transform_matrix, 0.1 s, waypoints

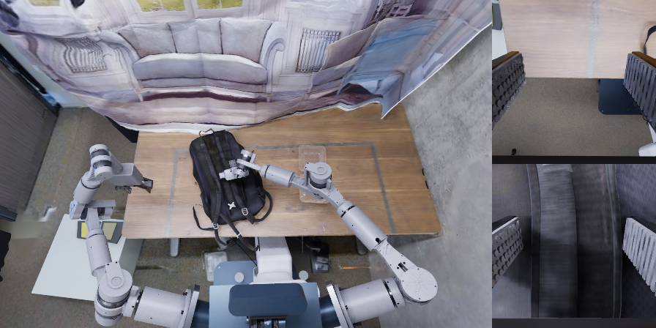R 546 100 77, 40 13 -91, 24 -97 -3, 68. L 391 451 289, 0 0 -100, 0 -100 0, 67. Camera 6 36 1322, 42 0 -91, -3 -100 -1
right matrix: 0.886 0.236 0.400 0.546 0.201 -0.971 0.128 0.100 0.419 -0.033 -0.907 0.077; gripper: 0.068
left matrix: 1.000 -0.002 -0.003 0.391 -0.002 -1.000 -0.004 0.451 -0.003 0.004 -1.000 0.289; gripper: 0.067

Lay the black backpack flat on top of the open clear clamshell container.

right matrix: 0.886 0.239 0.398 0.546 0.205 -0.970 0.127 0.100 0.416 -0.031 -0.909 0.075; gripper: 0.065
left matrix: 1.000 0.000 -0.001 0.392 0.000 -1.000 -0.004 0.451 -0.001 0.004 -1.000 0.289; gripper: 0.070
